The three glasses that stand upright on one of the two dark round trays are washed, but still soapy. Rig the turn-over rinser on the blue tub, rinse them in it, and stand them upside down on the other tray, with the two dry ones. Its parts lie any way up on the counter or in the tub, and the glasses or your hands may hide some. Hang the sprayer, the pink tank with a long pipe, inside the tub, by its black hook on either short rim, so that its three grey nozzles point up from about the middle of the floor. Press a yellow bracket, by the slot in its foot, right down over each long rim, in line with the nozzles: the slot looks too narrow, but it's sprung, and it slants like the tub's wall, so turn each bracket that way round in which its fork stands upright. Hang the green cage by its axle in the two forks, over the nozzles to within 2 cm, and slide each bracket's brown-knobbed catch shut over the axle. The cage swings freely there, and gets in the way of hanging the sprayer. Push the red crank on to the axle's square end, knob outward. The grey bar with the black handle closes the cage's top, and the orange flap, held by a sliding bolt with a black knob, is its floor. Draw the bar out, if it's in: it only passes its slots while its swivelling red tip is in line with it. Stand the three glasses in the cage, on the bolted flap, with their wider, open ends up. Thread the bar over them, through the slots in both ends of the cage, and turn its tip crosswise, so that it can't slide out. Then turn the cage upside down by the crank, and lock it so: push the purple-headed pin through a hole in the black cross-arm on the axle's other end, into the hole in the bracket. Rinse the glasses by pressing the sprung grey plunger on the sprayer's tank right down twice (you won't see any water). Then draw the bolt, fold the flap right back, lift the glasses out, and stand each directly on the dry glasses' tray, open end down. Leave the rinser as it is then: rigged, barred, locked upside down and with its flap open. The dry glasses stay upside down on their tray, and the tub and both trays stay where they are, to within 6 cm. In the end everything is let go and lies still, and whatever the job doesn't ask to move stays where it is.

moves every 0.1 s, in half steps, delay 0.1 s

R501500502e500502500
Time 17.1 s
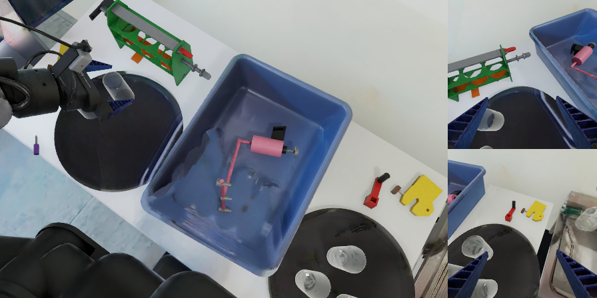C574 R611672219517560578598497481104e559640117 L442672340567559545555501417103e365636252

R500504507501500502500e502506503
R498510513504498502500e506512506
R498514520505496501500e508518509
R496516528507496503500e510524513
R494520536508496505500e515530517
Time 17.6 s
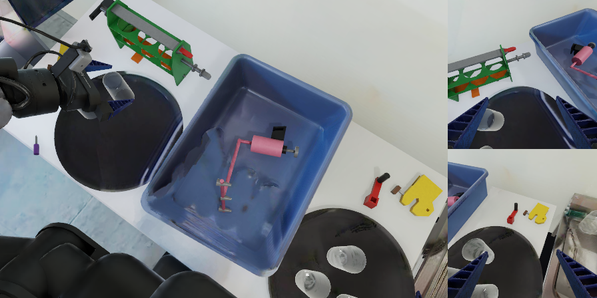C574 R610674223514558580599499483104e560643119 L442672340567559545555501417103e365636252

R489522544509494506500e516534523
R485524552509492506500e519538528
R479526562510490505500e523540533
R474528572510488505500e524540539
R466530579510486505500e527540544
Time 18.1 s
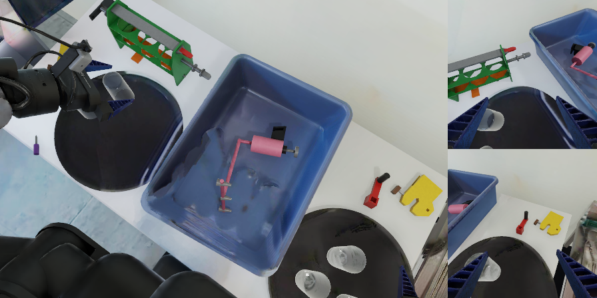C574 R606680236505552585599505491104e565652126 L442672340567559545555501417103e365636252

R457528587510482505500e529540551
R448528591508480505500e531538558
R439524596508478502500e531534563
R428522600507476500500e531530570
R419522601506474499500e531526575
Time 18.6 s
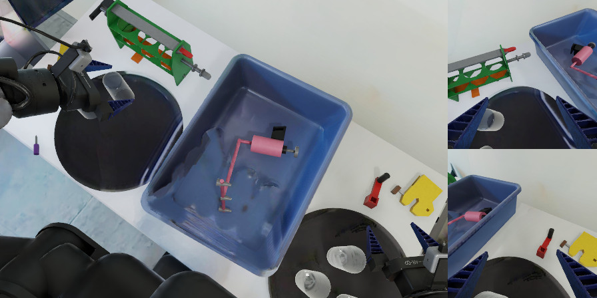C574 R591688263486545588599508511104e574661143 L442672340567559545555501417103e365636252

R409520600505472497500e530520580
R404520596503470493500e529512583
R398518590503468489500e527504587
R394518583502468485500e525498588
R392520573501466483500e521490588
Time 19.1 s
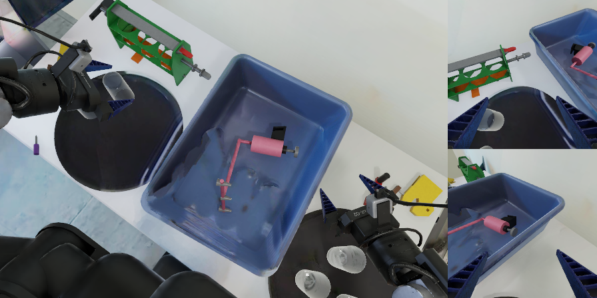C574 R568692285468544584594501535104e580664162 L442672340567559545555501417103e365636252

R395522562502466480500e518484587
R402524555500468477500e515476587
R408528545499468472500e513470586
R419530536500468469500e508464582
R431534528499468468500e505460577
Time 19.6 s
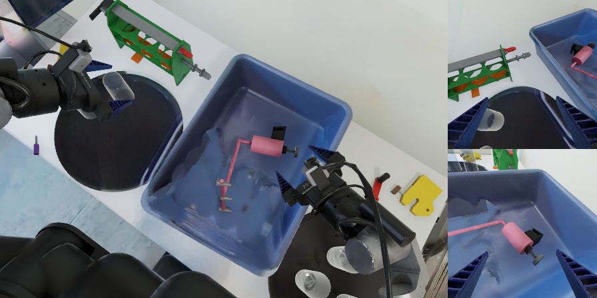C574 R543698300454552572577482561104e585659184 L442672340567559545555501417103e365636252

R445534524501470467500e502456572
R459534518501474467500e499454564
R472534512500476465500e495454557
R486532511500478465500e495452553
R497528511501478467500e493452546
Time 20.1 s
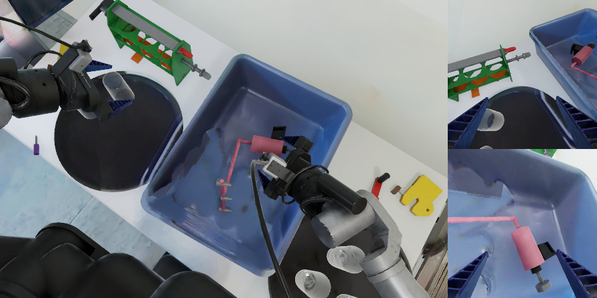C574 R531707305456566561550462578104e584647201 L442672340567559545555501417103e365636252

R508524509502480468500e492454540
R514520508503484470500e490458534
R519518507501486471500e490462530
R520514506502490476500e490466525
R521508508504490479500e491470520
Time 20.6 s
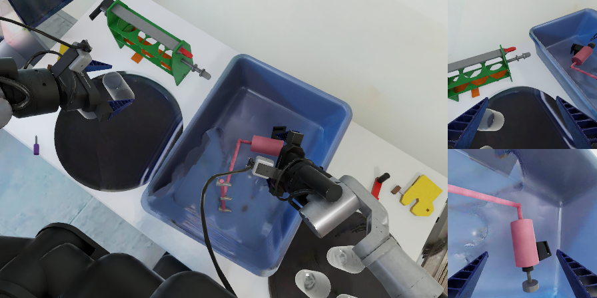C574 R534712307467576556524449583104e582636211 L442672340567559545555501417103e365636252

R519508505501492483500e492478514
R515504505500496488500e493484511
R508502502500498493500e495490508
Re499496503
hold
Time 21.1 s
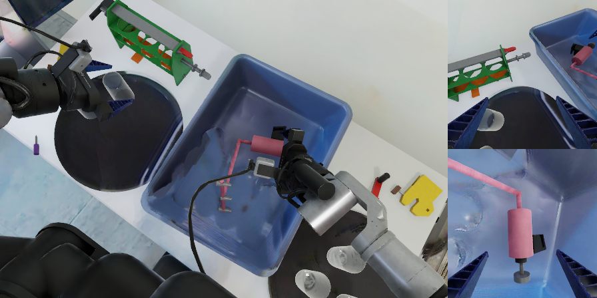C574 R537713308473579555516447583104e581632214 L442672340567559545555501417103e365636252

hold
hold
hold
R486516508498498501468
R477532516498498501468
R482538520498500501481
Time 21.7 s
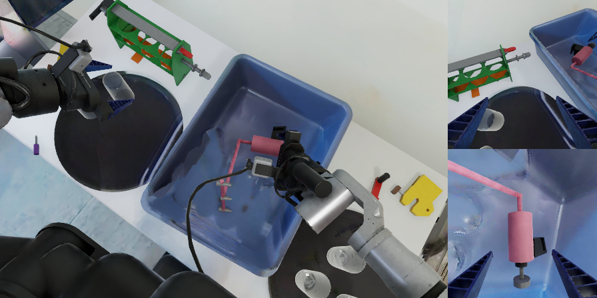C574 R535715309472579555515447584082e580633215 L442672340567559545555501417103e365636252

R491534520
R493526516
R496516509
R498512508
R499514510
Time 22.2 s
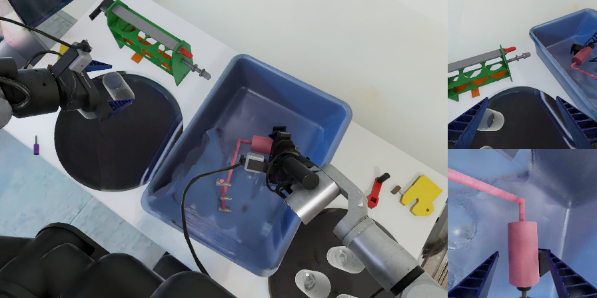C574 R532722313471579554515448584072e576637220 L442672340567559545555501417103e365636252

R498514508
R500512507
R499510505
R500510504
R500508504
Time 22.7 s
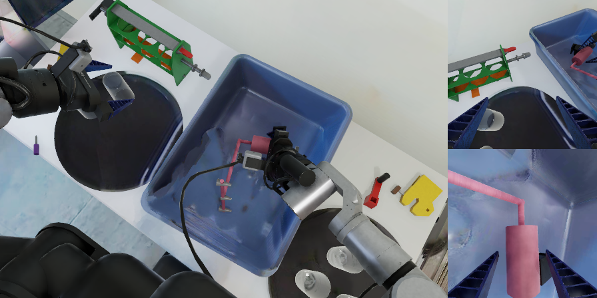C574 R531725315472579555515448584072e574639222 L442672340567559545555501417103e365636252

R499508505
R499506503
R500504500500500500460
R503502501500500500460
R503502501500500500460
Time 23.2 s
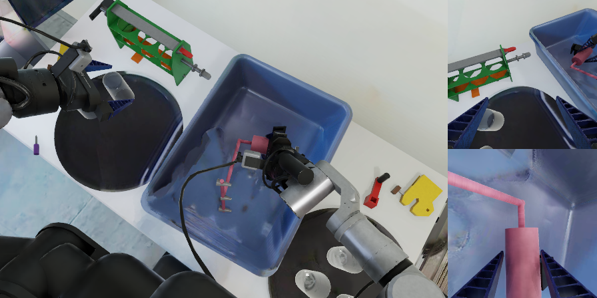C574 R531725316471579555515448584053e573640222 L442672340567559545555501417103e365636252

R502502499500500500460
R502502499500500500460
R502502499500500500460
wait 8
R502478499
R502452499
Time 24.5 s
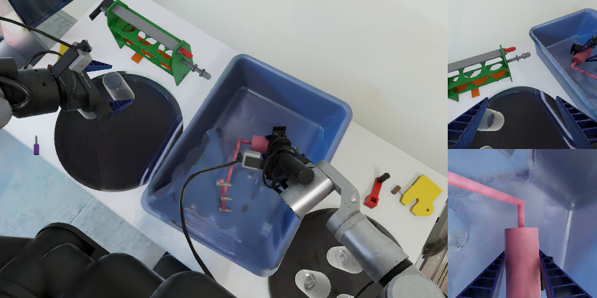C574 R531725315472579554515448584049e573639222 L442672340567559545555501417103e365636252

R499450503
R496464505
R486456485497506502490
R478430471492512502490
R464408464492510502490
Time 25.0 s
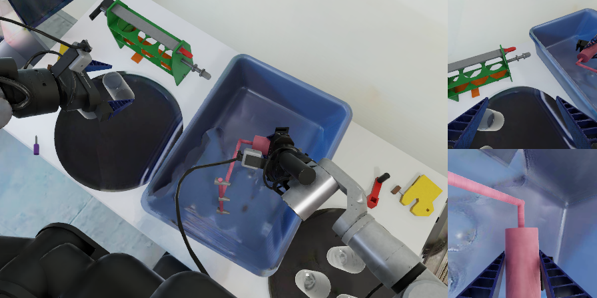C574 R530715312473581552519451585049e575633221 L442672340567559545555501417103e365636252

R461404456490512504490
R466418464492508502490
R474434473496506500490
R487462487
R493482500
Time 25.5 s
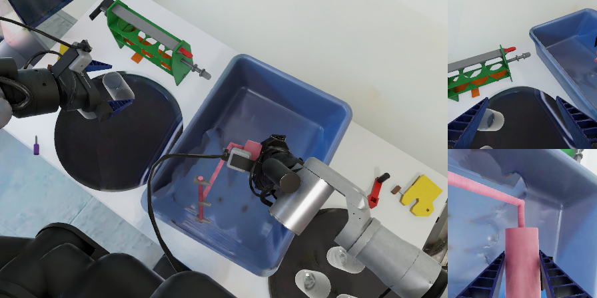C574 R522697303477585548528458587049e576620220 L442672340567559545555501417103e365636252

R499494503
R499494503
R499494503
R499494503
R499494503
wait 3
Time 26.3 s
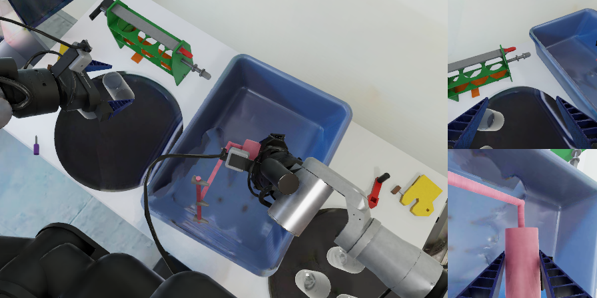C574 R522696303477584548528458586049e576619219 L442672340567559545555501417103e365636252

hold
R510494496498506504490e506500491
R533476485493522511490e519496474
R562456467487544522490e535492450
R582436446484560528490e545488428
R594424424481570530490e546484411
R594416405479574531490e541480398
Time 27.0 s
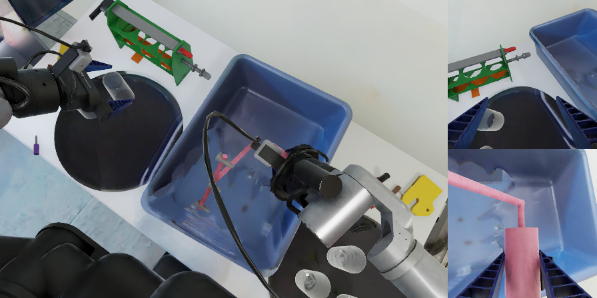C574 R537685293480586547565476572049e583617207 L442672340567559545555501417103e365636252

R588416388478572530490e534478390
R579420377481568526490e523476388
R566430378482562520490e511476395
R547444389484550512490e502478412
R531460413488538507490e497484434
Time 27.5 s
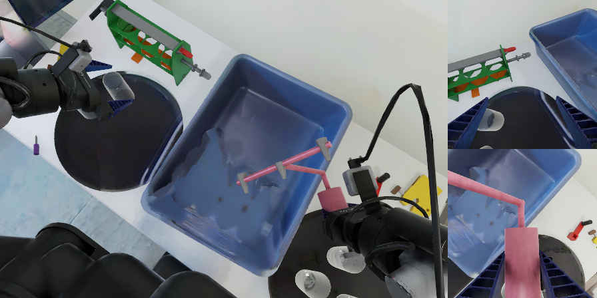C574 R558665263487591541598505519049e590611180 L442672340567559545555501417103e365636252

R517478447493522504490e497490460
R506494480497508502490e499496487
R500502496
hold
hold
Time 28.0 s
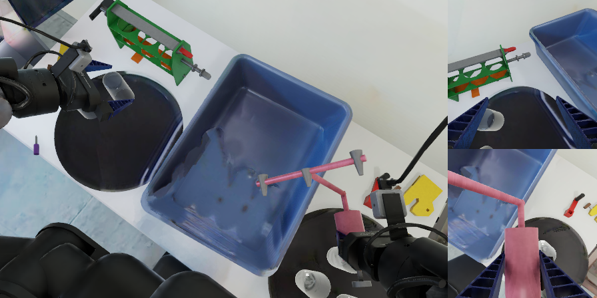C574 R562660253491592538600508504049e589609172 L442672340567559545555501417103e365636252

hold
R496508500498502504490e502504508
R481520507492508514490e505512523
R463534516483516529490e507524545
R444550520473524540490e507538566
R427564523463532546490e503552578
R410572522454538551490e497564586
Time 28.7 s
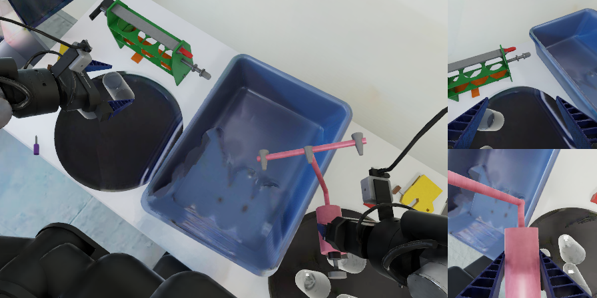C574 R552669257473593526594531486049e590616183 L442672340567559545555501417103e365636252

R398576518443540553490e489576589
R389578514435540551490e478584591
R381576509430540547490e466590586
R379570501429538541490e455590576
R380562496428532535490e447586567
